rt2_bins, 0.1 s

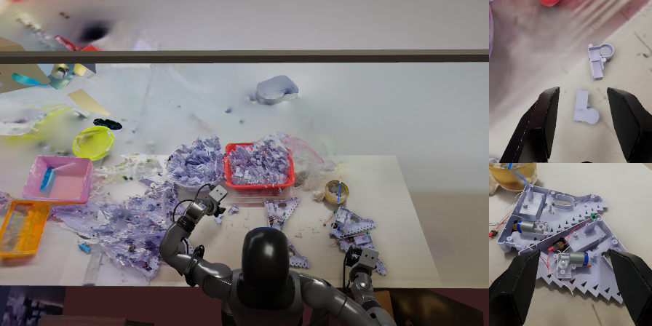R 164 -360 87, 85 -26 -46, -29 -96 1, 58. L 317 175 82, 40 -33 -86, -63 -77 0, 40. Camera -120 45 1102, 54 3 -84, 5 -100 -1

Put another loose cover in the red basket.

0 128 128 128 128 128 128 70 126 130 127 129 129 126 129
